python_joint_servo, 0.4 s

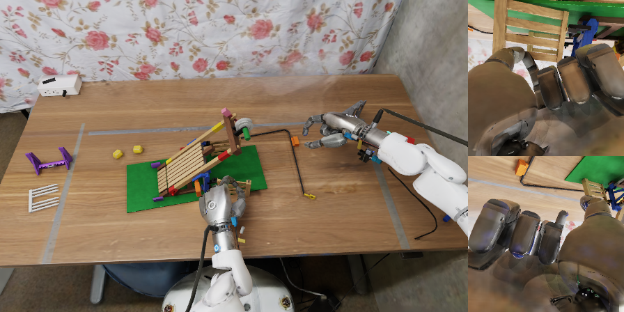R joints -50 -68 -20 -92 4 17 15, 578 -252 166, 8 61 -79, -100 7 -6, 26, tips -44 -147 239, -41 -180 239, -19 -148 138, 2 -149 134, 22 -157 126. L joints 60 11 57 -100 37 52 48, 483 -48 79, 64 -37 -67, 67 70 25, 0, tips -62 167 218, -65 172 221, -35 155 127, -17 158 124, 2 165 116. Camera 33 -8 896, 56 -3 -83, -6 -100 0
right.servo_j([-0.867, -1.194, -0.345, -1.613, 0.064, 0.292, 0.254])
right.gripper.move(0.026)
right.move_thumb(-0.044, -0.147, 0.239)
right.move_index(-0.041, -0.180, 0.239)
right.move_middle(-0.019, -0.148, 0.138)
right.move_ring(0.002, -0.149, 0.134)
right.move_little(0.022, -0.157, 0.126)
left.servo_j([1.055, 0.186, 1.003, -1.753, 0.638, 0.903, 0.842])
left.gripper.move(0.000)
left.move_thumb(-0.062, 0.167, 0.218)
left.move_index(-0.065, 0.172, 0.221)
left.move_middle(-0.035, 0.155, 0.127)
left.move_ring(-0.017, 0.158, 0.124)
left.move_little(0.002, 0.165, 0.116)

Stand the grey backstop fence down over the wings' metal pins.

right.servo_j([-0.945, -1.147, -0.247, -1.610, 0.152, -0.027, 0.043])
right.gripper.move(0.031)
right.move_thumb(-0.045, -0.146, 0.239)
right.move_index(-0.042, -0.181, 0.240)
right.move_middle(-0.019, -0.147, 0.138)
left.servo_j([1.037, 0.139, 0.969, -1.694, 0.680, 0.873, 0.790])
